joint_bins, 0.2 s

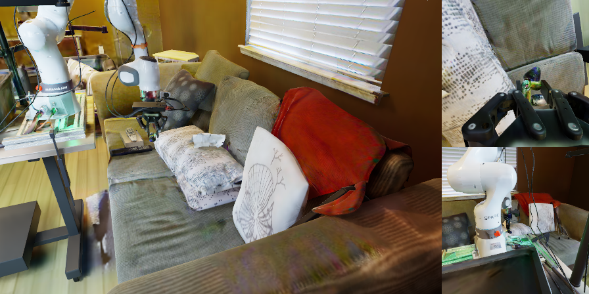R joints -15 33 -6 -146 21 178 -111, 352 -186 -162, -6 -2 -100, -94 34 4, 37. Camera 194 -1394 424, 33 81 -48, 92 -38 0

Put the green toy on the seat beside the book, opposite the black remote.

141 126 125 126 127 124 137 71
